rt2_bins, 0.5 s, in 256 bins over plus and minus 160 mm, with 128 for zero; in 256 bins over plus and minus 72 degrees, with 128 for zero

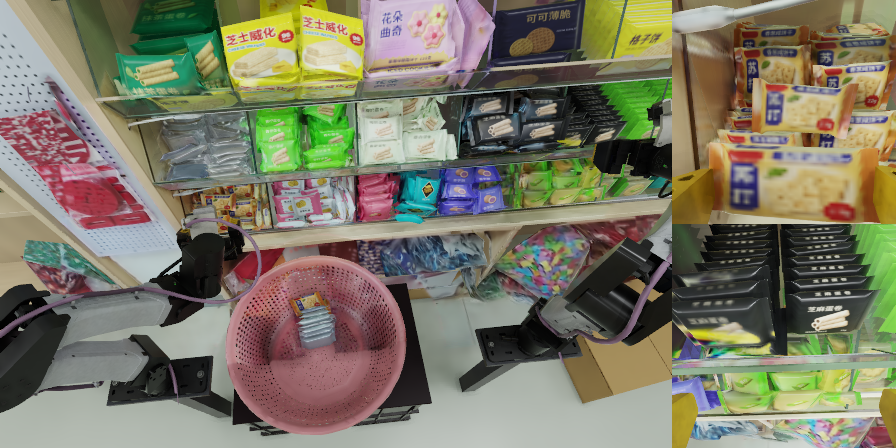R 272 -571 302, 84 -1 -55, -1 -100 -1, 94. L 297 277 128, 96 9 -28, 8 -100 -3, 78. Camera -193 26 846, 54 -3 -84, -9 -100 -2

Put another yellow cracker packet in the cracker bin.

0 128 128 128 128 128 128 0 144 136 101 131 131 132 52
